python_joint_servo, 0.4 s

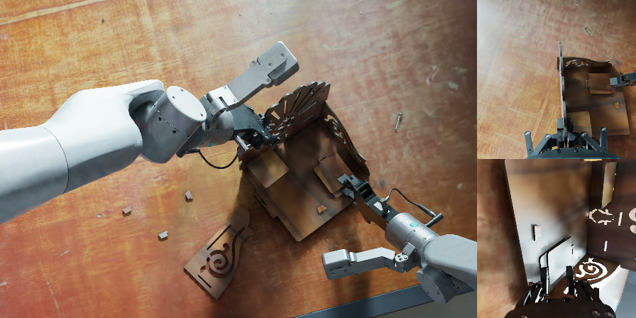R joints 1 45 -62 -80 -43 13 -10, 340 -193 42, 70 33 -64, 58 27 77, 24. L joints -81 18 126 -80 -90 14 0, 441 -47 191, 23 -54 -81, -89 -45 5, 3. Camera 143 44 1075, 26 -5 -96, -17 -98 0
right.servo_j([0.015, 0.793, -1.082, -1.395, -0.746, 0.219, -0.173])
right.gripper.move(0.024)
left.servo_j([-1.405, 0.311, 2.194, -1.400, -1.567, 0.253, -0.008])
left.gripper.move(0.003)

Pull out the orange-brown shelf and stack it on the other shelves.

right.servo_j([-0.004, 0.808, -1.095, -1.472, -0.753, 0.283, -0.148])
left.servo_j([-1.398, 0.310, 2.203, -1.400, -1.568, 0.261, -0.002])
left.gripper.move(0.000)
